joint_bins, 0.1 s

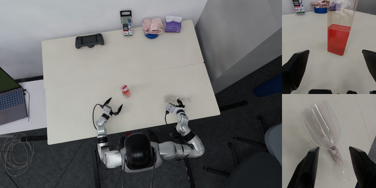R joints 12 -64 -12 -41 -1 52 31, 263 -282 88, 72 -5 -69, 58 -52 63, 43. L joints -14 24 2 -1 -19 12 -40, 336 110 72, 73 -67 -15, -67 -74 5, 82. Camera 79 -16 1238, 24 -4 -97, -17 -99 0

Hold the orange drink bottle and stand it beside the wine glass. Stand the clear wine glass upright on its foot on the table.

127 117 135 130 124 130 130 130 120 129 126 140 129 121 119 255
